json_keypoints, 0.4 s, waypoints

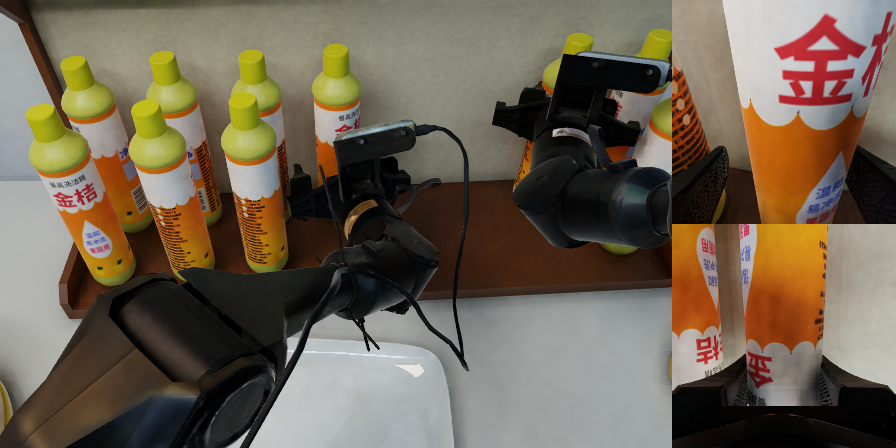R 570 -227 181, 94 -31 -14, 31 95 -1, 45. L 554 40 94, 93 30 -22, 31 -95 -1, 77. Camera 22 32 550, 69 0 -72, -1 -100 -1
{"right": {"points": [457.4, -189.7, 198.3, 559.8, -258.1, 181.2, 580.3, -196.2, 180.7]}, "left": {"points": [442.4, 3.2, 120.4, 568.5, -6.7, 93.1, 538.7, 85.7, 94.3]}}

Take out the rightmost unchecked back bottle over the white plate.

{"right": {"points": [455.8, -192.2, 193.4, 552.8, -274.7, 175.4, 582.9, -187.6, 174.7]}, "left": {"points": [442.9, -0.4, 120.9, 557.9, 22.4, 93.1, 551.7, 43.5, 93.5]}}
